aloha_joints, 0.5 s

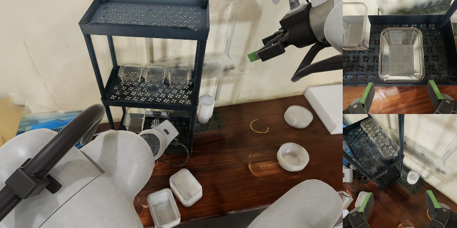R joints 23 -54 -33 -139 6 122 -48, 421 -348 521, 52 48 -71, 67 -74 0, 90. L joints 75 -28 -122 -149 -2 193 -39, 434 -51 115, 58 -14 -80, -23 -97 0, 91. Camera -117 -2 925, 64 -12 -76, -18 -98 0
[1.302, -0.493, -2.125, -2.598, -0.035, 3.368, -0.689, 1.00, 0.405, -0.942, -0.577, -2.422, 0.112, 2.137, -0.832, 0.99]

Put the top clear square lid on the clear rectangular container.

[0.976, -0.428, -1.899, -2.744, -0.113, 3.351, -0.670, 1.00, 0.405, -0.942, -0.577, -2.422, 0.112, 2.137, -0.832, 1.00]
